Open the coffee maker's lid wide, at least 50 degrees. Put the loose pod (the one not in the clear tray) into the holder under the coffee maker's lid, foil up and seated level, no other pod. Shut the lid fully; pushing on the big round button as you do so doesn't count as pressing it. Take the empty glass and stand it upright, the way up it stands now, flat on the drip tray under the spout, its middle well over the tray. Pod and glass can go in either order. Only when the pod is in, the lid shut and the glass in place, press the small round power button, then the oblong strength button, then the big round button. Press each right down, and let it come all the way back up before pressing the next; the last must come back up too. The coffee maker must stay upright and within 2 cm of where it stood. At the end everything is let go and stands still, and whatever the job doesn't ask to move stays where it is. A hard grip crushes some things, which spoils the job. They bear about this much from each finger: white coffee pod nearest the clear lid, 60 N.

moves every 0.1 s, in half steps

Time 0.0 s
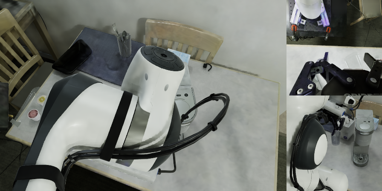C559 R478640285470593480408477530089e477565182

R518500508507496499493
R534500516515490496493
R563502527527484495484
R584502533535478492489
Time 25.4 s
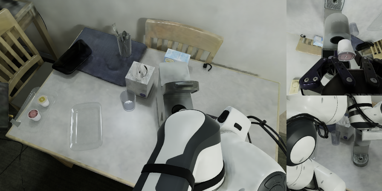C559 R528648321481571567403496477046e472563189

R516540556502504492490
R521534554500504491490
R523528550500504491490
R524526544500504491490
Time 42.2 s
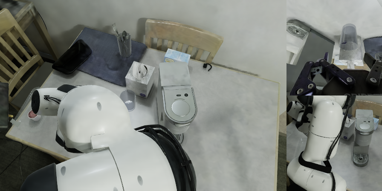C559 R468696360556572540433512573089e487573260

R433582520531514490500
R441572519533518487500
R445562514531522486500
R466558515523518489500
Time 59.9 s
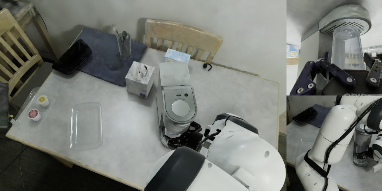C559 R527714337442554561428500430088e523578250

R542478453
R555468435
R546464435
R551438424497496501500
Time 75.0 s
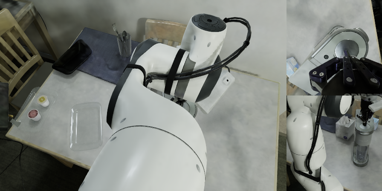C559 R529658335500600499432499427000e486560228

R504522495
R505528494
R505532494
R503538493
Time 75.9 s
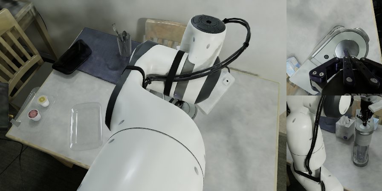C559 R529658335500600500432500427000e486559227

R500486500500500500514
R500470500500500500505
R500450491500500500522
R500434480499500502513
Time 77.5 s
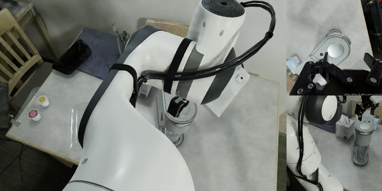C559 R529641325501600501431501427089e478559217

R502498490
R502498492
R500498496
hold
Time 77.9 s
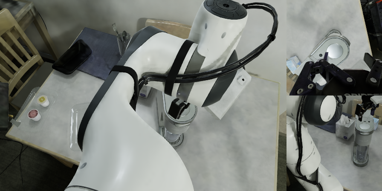C559 R529641324500600501432501427089e478559216

hold
hold
hold
hold
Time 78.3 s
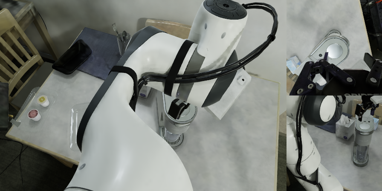C559 R529641324500600501432501427089e478559216

hold
hold
hold
hold
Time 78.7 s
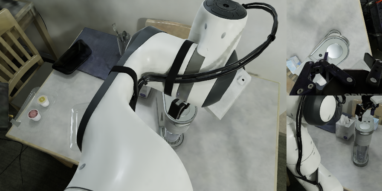C559 R529641324500600501432501427089e478559216

hold
hold
hold
hold
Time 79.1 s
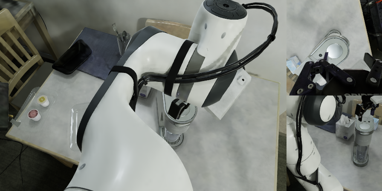C559 R529641324500600501432501427089e478559216

done
